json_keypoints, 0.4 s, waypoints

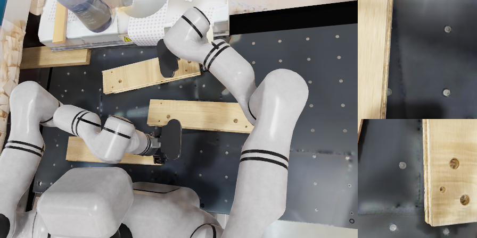R 472 -96 43, 24 4 -97, 96 17 24, 20. L 174 39 18, -2 4 -100, -100 -1 2, 50. Camera 140 -215 752, 18 27 -95, 5 -96 -26
{"right": {"points": [443.7, -101.4, 159.6, 452.8, -99.4, 38.3, 491.3, -92.7, 48.0]}, "left": {"points": [176.7, 34.8, 138.3, 139.0, 38.8, 19.1, 209.3, 39.6, 17.7]}}

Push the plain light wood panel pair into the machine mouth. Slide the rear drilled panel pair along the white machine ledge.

{"right": {"points": [441.2, -87.5, 133.6, 448.2, -85.5, 12.1, 487.0, -78.7, 21.2]}, "left": {"points": [184.3, 157.6, 137.6, 143.1, 160.0, 19.7, 212.6, 162.9, 16.0]}}
